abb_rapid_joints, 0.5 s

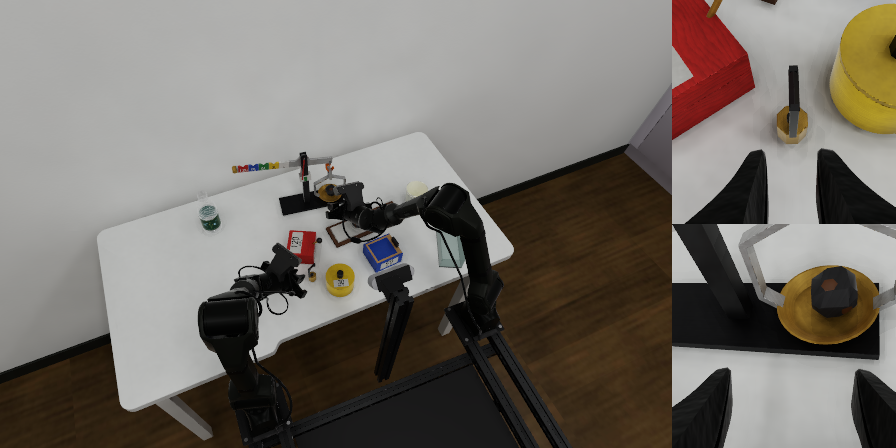R joints 34 116 -60 54 -25 -25, 459 -101 89, 81 12 -58, 0 -98 -19, 50. L joints -16 92 -32 85 -30 -49, 276 100 98, 33 -64 -69, -89 -45 -1, 21. Camera -316 243 1181, 53 -23 -81, -40 -92 0
T_ROB_R: MoveAbsJ [34.3,116.5,-59.9,54.0,-25.2,-24.6], vmax, fine, tool0;
T_ROB_R: g_MoveTo 49.9;
T_ROB_L: MoveAbsJ [-15.5,91.7,-32.3,84.9,-30.4,-48.9], vmax, fine, tool0;
T_ROB_L: g_MoveTo 20.6;

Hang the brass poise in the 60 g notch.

T_ROB_R: MoveAbsJ [33.6,123.4,-66.4,54.7,-33.3,-32.6], vmax, fine, tool0;
T_ROB_R: g_MoveTo 49.8;
T_ROB_L: MoveAbsJ [-15.5,91.7,-32.3,84.9,-30.4,-48.8], vmax, fine, tool0;
T_ROB_L: g_MoveTo 20.0;
